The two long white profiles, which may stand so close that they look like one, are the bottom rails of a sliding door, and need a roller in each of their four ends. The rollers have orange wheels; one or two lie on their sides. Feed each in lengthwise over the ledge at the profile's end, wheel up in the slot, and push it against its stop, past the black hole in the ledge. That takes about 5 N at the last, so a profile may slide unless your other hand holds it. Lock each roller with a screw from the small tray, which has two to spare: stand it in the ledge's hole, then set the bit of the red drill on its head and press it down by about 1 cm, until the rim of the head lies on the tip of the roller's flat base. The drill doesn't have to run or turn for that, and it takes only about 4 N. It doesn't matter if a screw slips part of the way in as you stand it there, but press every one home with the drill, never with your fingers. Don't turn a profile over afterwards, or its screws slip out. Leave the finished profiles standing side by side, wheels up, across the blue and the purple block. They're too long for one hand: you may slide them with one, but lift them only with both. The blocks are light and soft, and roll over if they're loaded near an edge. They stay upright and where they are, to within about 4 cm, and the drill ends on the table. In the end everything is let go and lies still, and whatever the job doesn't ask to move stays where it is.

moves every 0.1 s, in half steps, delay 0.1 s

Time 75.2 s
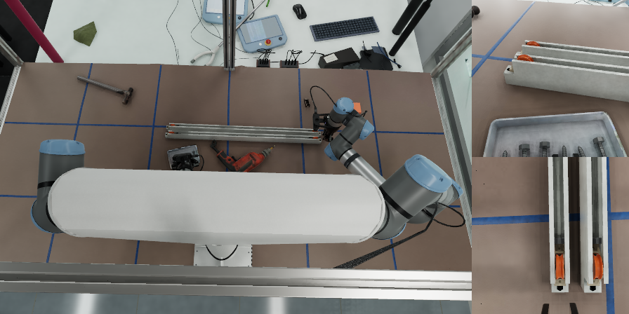C569 R622883429500600500503500600022 L443894404488567573599500516017

L502506502
L502506502
L502506502
L502506502
hold
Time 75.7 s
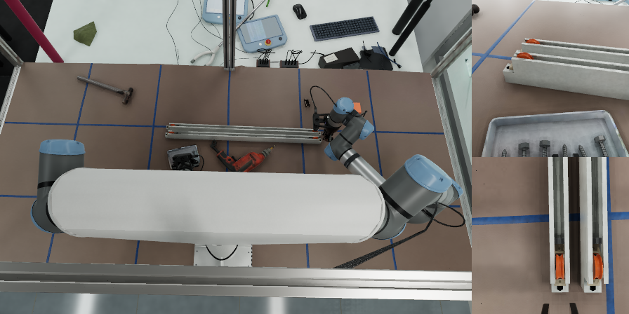C569 R622883429500600500503500600022 L443896404488567573599500517017

hold
hold
hold
hold
L500498500500502500483
L500498500500502500483
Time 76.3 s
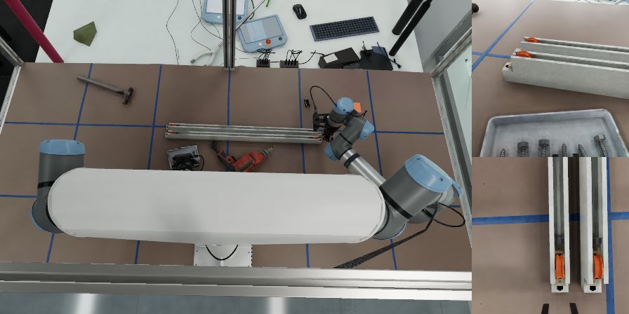C569 R622883429500600500503500600022 L444896404488567573599500516017

L500498500500500500483
hold
L498498500500500500489
L498498500500500500489
L498498500500500500489
hold
L500476500
L502424500
L500374500
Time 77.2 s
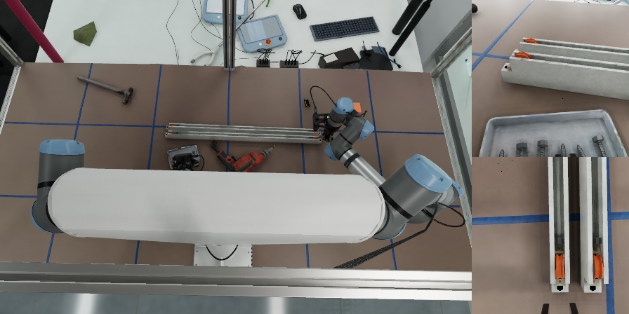C569 R622883429500600500503500600022 L444895404488567573599500516011

L496362500
L496388498
L494424498
L496458498
L496478500
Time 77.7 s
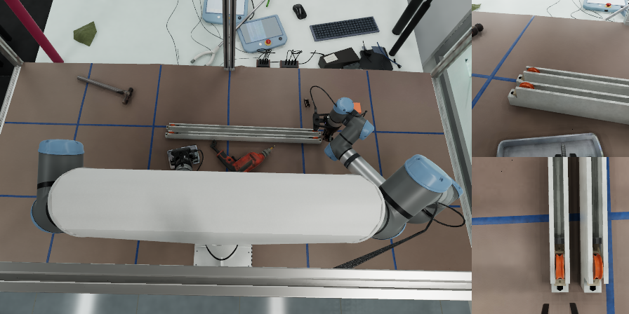C569 R622883429500600500503500600022 L444879404488567573599500516011

L496490500
L496494500
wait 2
L496502502500498500490
L489510509496492494490
L477524520491484485490
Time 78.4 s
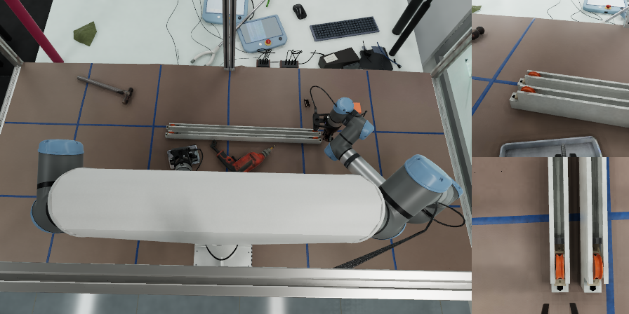C569 R622883429500600500503500600022 L444877404488567573599500516011

L464538532484474473490
L451550543477464459490
L439558554473456448490
L432560561466448440490
L426558565464442432490
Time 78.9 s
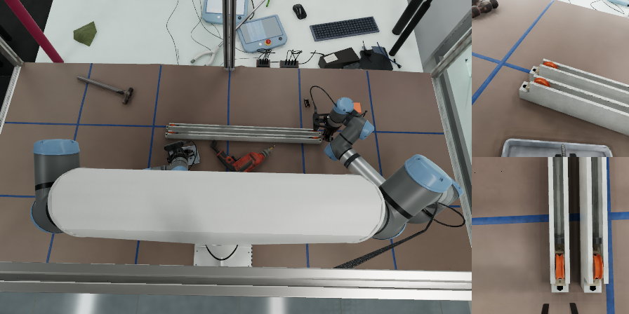C569 R622883429500600500503500600022 L438883409490575565594486531011

L424548567459438428490
L422536565457436425490
L420520561453436423490
L419502555453438425490
L419486545453442427490
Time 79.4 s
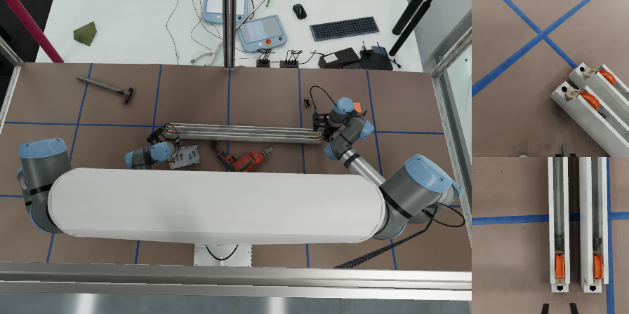C569 R622883429500600500503500600022 L427890419503589546570465563011

L420470535454448433490
L421460525456454439490
L427454517458460447490
L432454508463468454490
L442458504470474464490
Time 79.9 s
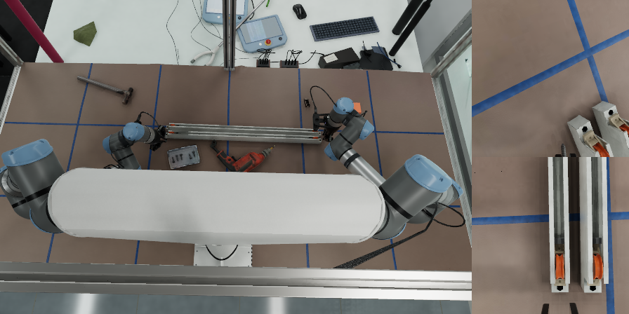C569 R622883429500600500503500600022 L415885425527593527534465587011

L456468501478482475490
L470478500485488485490
L482488499492494493490
L490494499496496496490
L494498498
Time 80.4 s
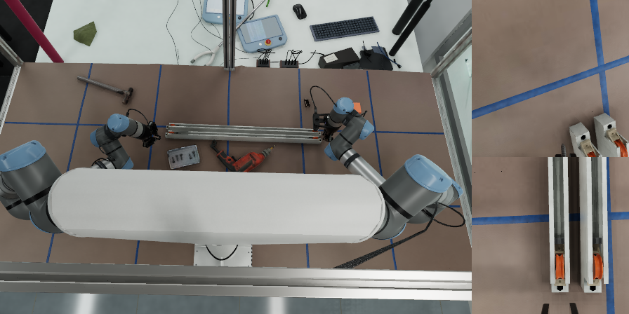C569 R622883429500600500503500600022 L410881425534592520524470592011

hold
hold
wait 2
L500502506498498498490
L507510522493496490490
L513518543485490483490
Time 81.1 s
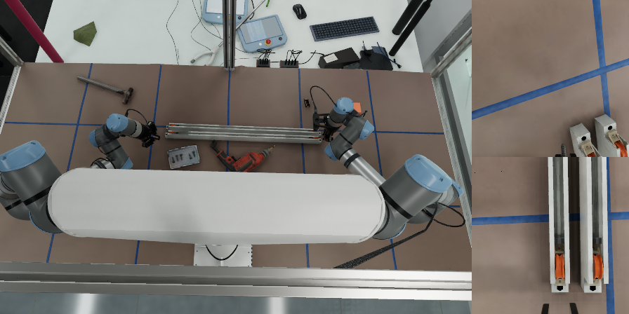C569 R622883429500600500503500600022 L409881425535592520523471593011

L520522567474486474490
L524520587466482468490
L520512599460480465490
L515500601458480465490
L506486594458482469490
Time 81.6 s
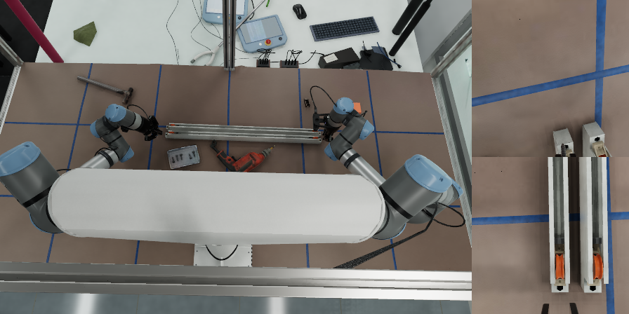C569 R622883429500600500503500600022 L412884435546588511512481597011

L499476578462486474490
L496476558469490480490
L496480538479494487490
L499486522488496493490
L501492512494498496490
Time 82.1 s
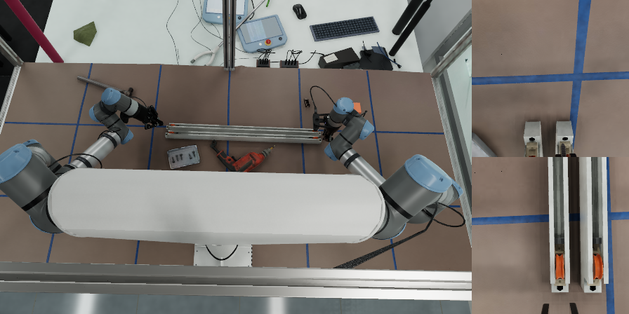C569 R622883429500600500503500600022 L412882446557582499504499600011

L502494506
L502496504
L502498502
L502498502
hold
L502498502
L502498502
L502498502
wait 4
L510510499
L528530500
L538538500
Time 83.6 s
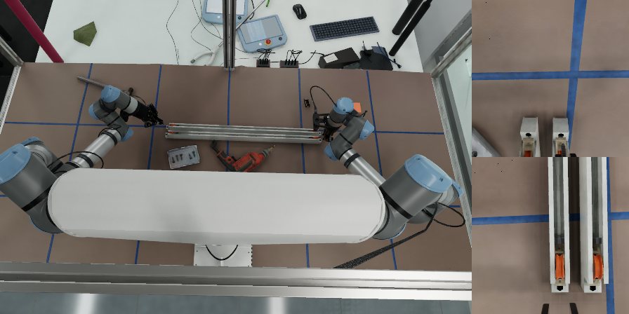C569 R622883429500600500503500600022 L412881447557582498503500600011

L536536496
L528526496
L516516497
L510510497
L506506498
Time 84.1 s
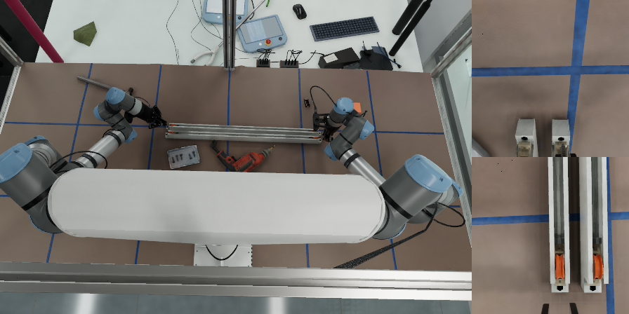C569 R622883429500600500503500600022 L416886447557582498503500600011

L504506498
L504504496
L502504496
L502502498
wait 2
L502502498
L502504498
L502506498
L502508498
L502510498
L500510498
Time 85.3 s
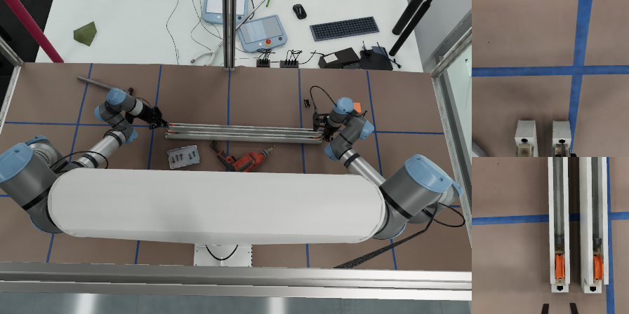C569 R622883429500600500503500600022 L417887447557582498503500600011

L500508498
L500506500
L500506500
L500508500
L500508500
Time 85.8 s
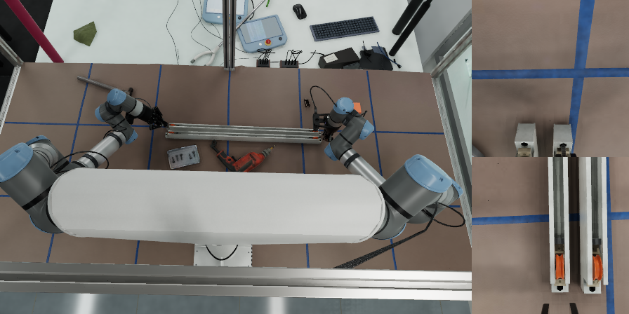C569 R622883429500600500503500600022 L417888447557582498503500600011

L502508500
L502506500
hold
hold
hold
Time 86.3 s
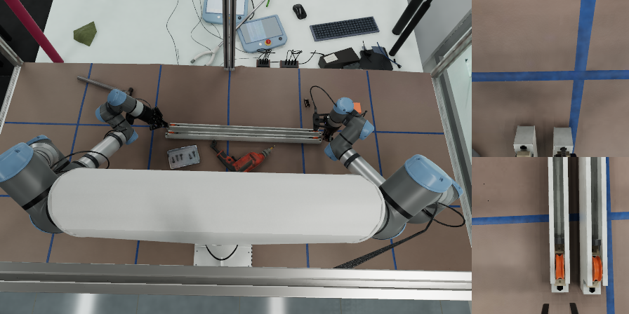C569 R622883429500600500503500600022 L417889447557582498503500600011

hold
L500500498500500500514
L500500498500500500513
L500498498500500500513
L500498500500500500513
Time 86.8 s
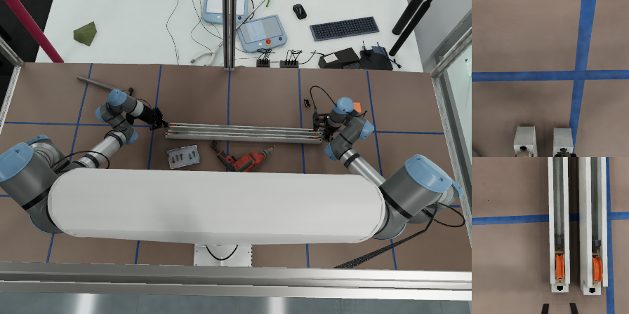C569 R622883429500600500503500600022 L417889447557582498503500600016

L498498500
hold
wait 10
L492486501
L478458501
L470444500
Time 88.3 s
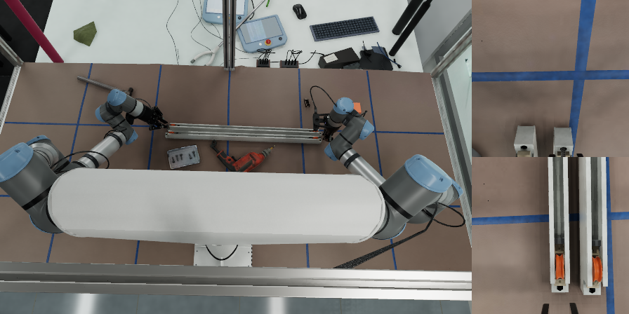C569 R622883429500600500503500600022 L416888447557582498503500600024

L472450500
L480464499
L488480499
L494490500
hold
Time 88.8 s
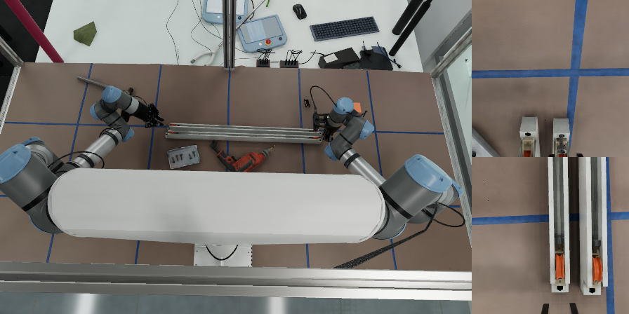C569 R622883429500600500503500600022 L413882447557582498503500600024

hold
L502504500
L504504500
L504506500
L504504500
L504504500
L504504500
L504504500
L504504500
L506502500
L516498501502500502500
L528492500506500506500
L542484497509500509500
L550474493513500515500
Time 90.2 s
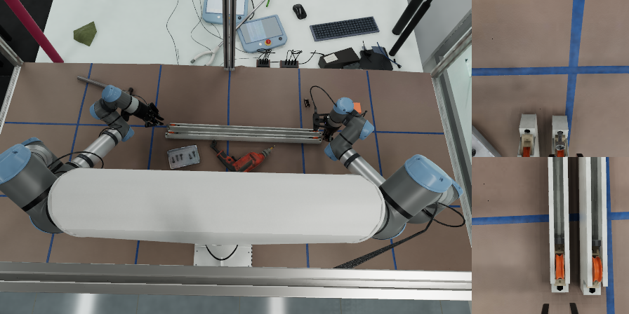C569 R622883429500600500503500600022 L414880447557582499503499600024

L555466486515500519500
L557454476518500523500
L554446466520502527500
L547436455520502529500
L536430444520504531500
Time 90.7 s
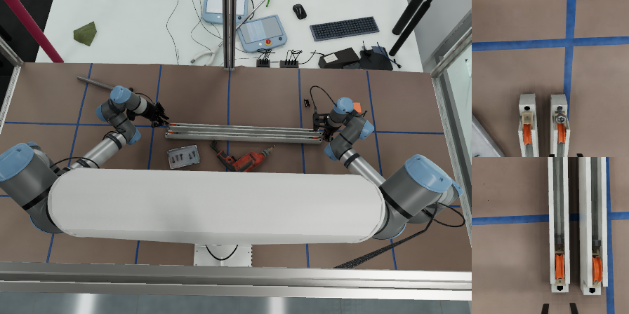C569 R622883429500600500503500600022 L422875445548587506503491600024

L526428436518506533500
L514428433516506531500
L506432435514506529500
L498442442512506523500
L497456454509504517500
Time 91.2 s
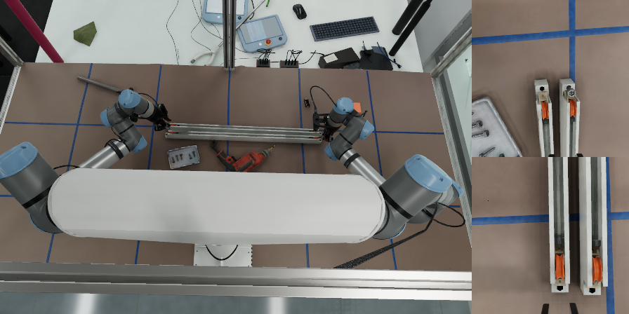C569 R622883429500600500503500600022 L425863436533593514508483598024

L496472468505504512500
L499484480503502508500
L499492490
L500498494
hold
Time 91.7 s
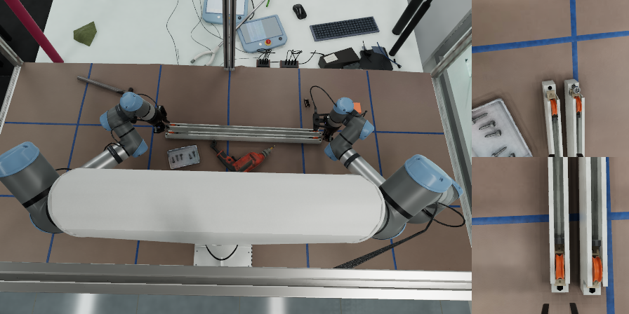C569 R622883429500600500503500600022 L425859432528595516510481598024

hold
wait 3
L504506500
L508520499504502506500
L514540497507504514500
L522566493512508525500
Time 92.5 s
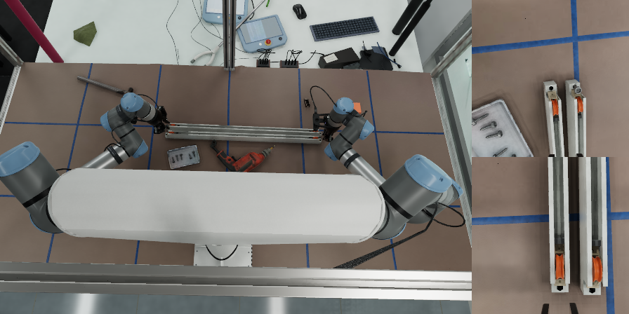C569 R622883429500600500503500600022 L425861432527595516511480597024

L529590486514514535500
L535608476519520547500
L538618463522526557500
L541622451526534564500
L544618437529542572500
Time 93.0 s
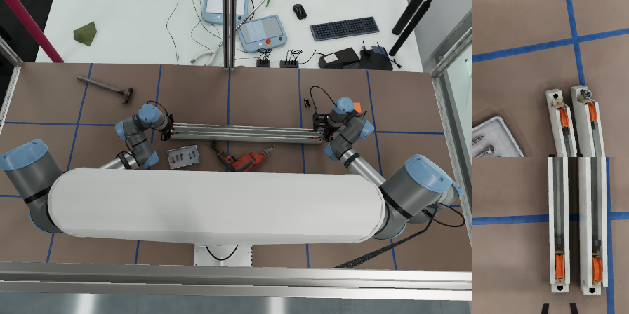C569 R622883429500600500503500600022 L430876428507597523525476594024

L549606425529548576500
L554588412531556580500
L562568404531560580500
L570546399531566578500
L576526397529568574500
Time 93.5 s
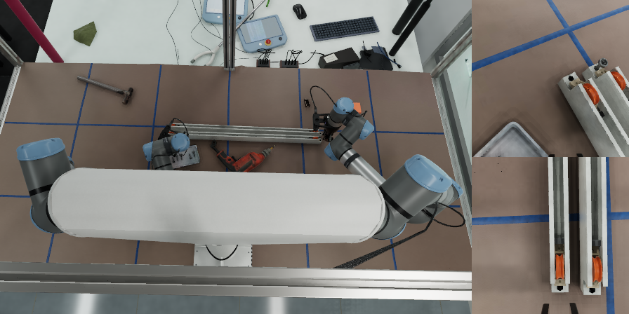C569 R622883429500600500503500600022 L436889418480590538555478581024

L582510399527566570500
L582496405526564562500
L581488413522556555500
L571486427519548543500
L555486444514536531500
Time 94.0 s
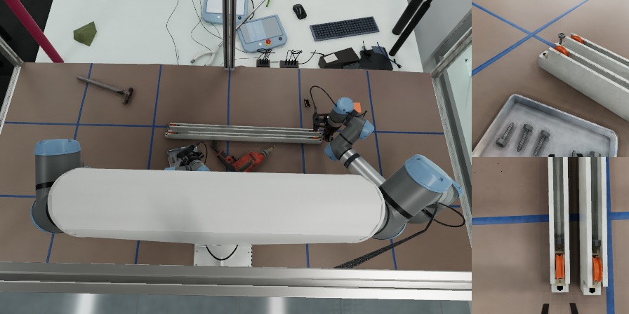C569 R622883429500600500503500600022 L449891402467572561585494553024

L538490463509524519500
L523494478505514512500
L511496489502506506500
L506498496
hold
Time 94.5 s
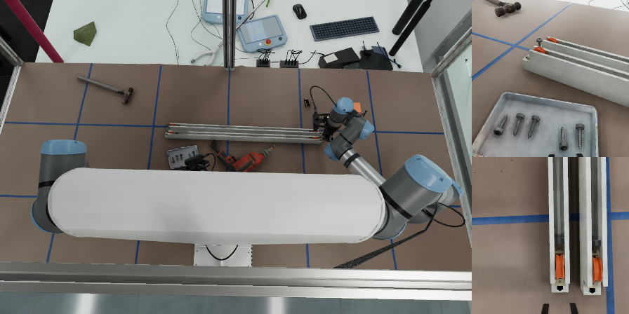C569 R622883429500600500503500600022 L453890397467567567590500544024

hold
hold
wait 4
L497504510500500500493
L493506518500500500493
L490506525500500500493
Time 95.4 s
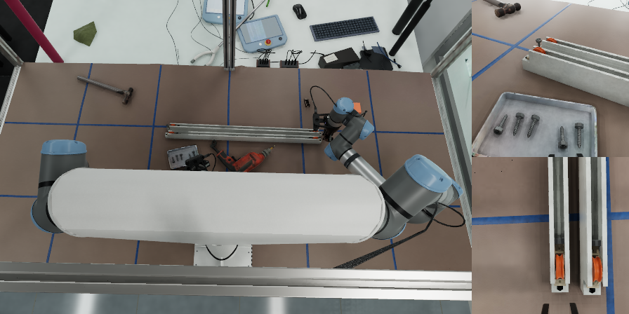C569 R622883429500600500503500600022 L453890397467567567590500544024

L488508527
L486508527
L486508525
L487506521
L489508519
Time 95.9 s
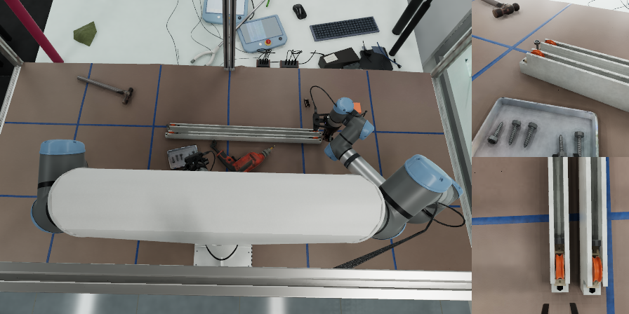C569 R622883429500600500503500600022 L452891401467567567590500544017

L489508517
L489508515
L489508515
L491508515
L491508513
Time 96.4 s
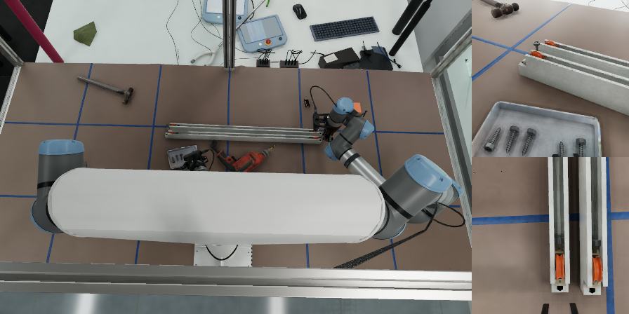C569 R622883429500600500503500600022 L451892403467567567590500544017

L493506512
L493508508
L494508506
L494508504
L494508504
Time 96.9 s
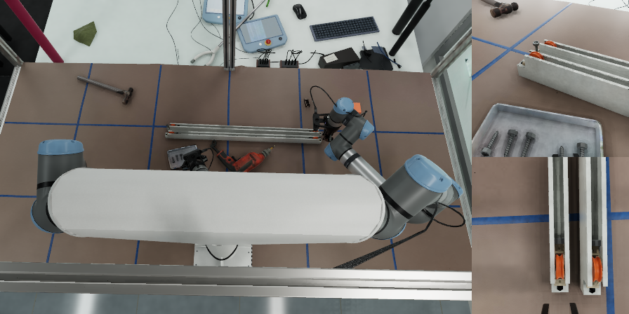C569 R622883429500600500503500600022 L450893405467567567590500544017

L496508504
L496508504
L496510502
L496510502
L498510500
